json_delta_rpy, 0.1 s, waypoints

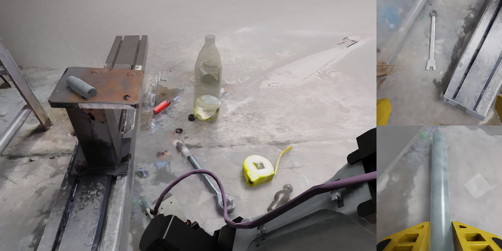R 305 -75 24, 72 -1 -70, 4 -100 5, 19. L 273 271 312, 47 -1 -88, 0 -100 0, 94. Camera 65 29 559, 64 -41 -65, -54 -84 0

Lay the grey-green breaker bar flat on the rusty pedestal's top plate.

{"right": {"position": {"x": 7.3, "y": 5.7, "z": 53.6}, "rotation": {"roll": 2.5, "pitch": -3.4, "yaw": 0.1}, "grip": 0.00}}
